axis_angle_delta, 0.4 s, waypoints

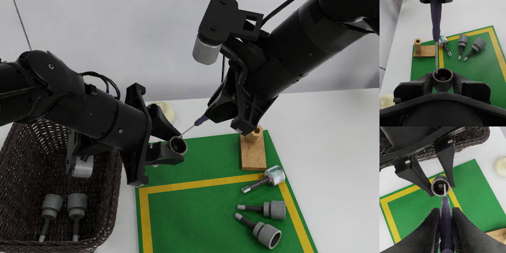R 357 -93 255, 29 50 -81, 91 -39 9, 10. L 382 -35 162, 18 -67 -72, -96 5 -29, 30. Camera 5 -9 583, 70 -10 -71, -14 -99 0

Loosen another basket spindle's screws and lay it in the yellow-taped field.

right position: -1.2 0.0 0.0; rotation: 0.30 0.51 -0.81 60.3; gripper: 0.0
left position: 0.0 0.0 0.1; rotation: -0.48 -0.88 -0.01 0.1; gripper: 0.0
